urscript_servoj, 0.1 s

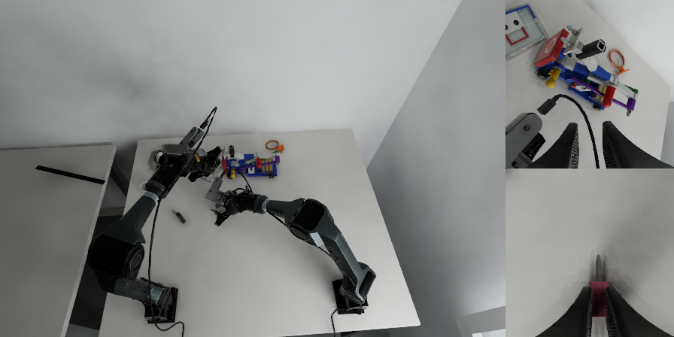R joints 50 128 -86 25 25 -34, 313 127 14, 21 45 -87, 90 -43 0, 13. L joints -21 87 -73 -12 38 -49, 373 116 252, 57 -36 -73, 35 -70 62, 21. Camera -187 15 1029, 57 -2 -82, -4 -100 -1
servoj([0.8749, 2.2299, -1.4973, 0.4314, 0.4321, -0.5982]) # right
rq_move(219) # right
servoj([-0.3735, 1.5138, -1.2773, -0.2060, 0.6690, -0.8588]) # left
rq_move(199) # left

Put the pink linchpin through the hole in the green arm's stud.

servoj([0.8750, 2.2092, -1.5018, 0.4095, 0.4546, -0.5763]) # right
rq_move(255) # right
servoj([-0.3757, 1.5260, -1.2897, -0.2109, 0.6730, -0.8271]) # left
rq_move(198) # left
